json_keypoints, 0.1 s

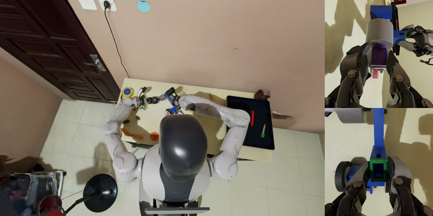R 497 -31 98, 40 35 -85, 64 -77 -2, 24. L 521 106 70, 20 -96 -18, -20 -22 95, 24. Camera 26 56 1227, 34 1 -94, -1 -100 -1
{"right": {"points": [449.2, -73.9, 199.4, 483.1, -14.5, 98.3, 511.1, -48.3, 97.4]}, "left": {"points": [497.5, 221.4, 92.4, 516.9, 100.9, 91.4, 525.8, 110.7, 49.5]}}

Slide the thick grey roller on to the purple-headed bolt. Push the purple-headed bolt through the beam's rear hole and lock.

{"right": {"points": [449.2, -73.9, 199.3, 490.7, -23.7, 98.0, 503.5, -39.1, 97.6]}, "left": {"points": [501.7, 216.6, 92.4, 523.4, 98.8, 79.9, 527.5, 103.2, 60.8]}}
